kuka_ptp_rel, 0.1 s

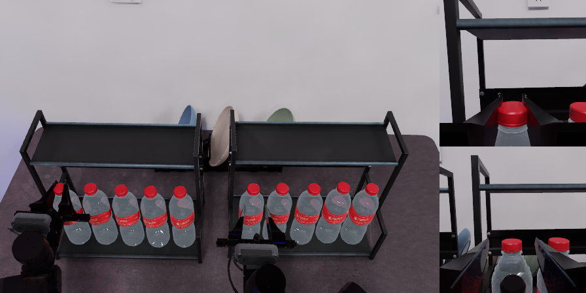R joints 42 106 43 83 42 -14, 405 -93 250, 97 -2 24, -1 -100 -1, 48. L joints 13 104 42 76 14 -2, 477 371 239, 97 -4 23, -4 -100 -1, 22. Camera -129 -7 1030, 68 0 -73, 0 -100 1

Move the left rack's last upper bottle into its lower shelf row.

R: GRIP(47.8)
L: PTP_REL {A1 0.01, A2 0.14, A3 0.29, A4 1.32, A5 -0.05, A6 -0.05}
L: GRIP(47.8)
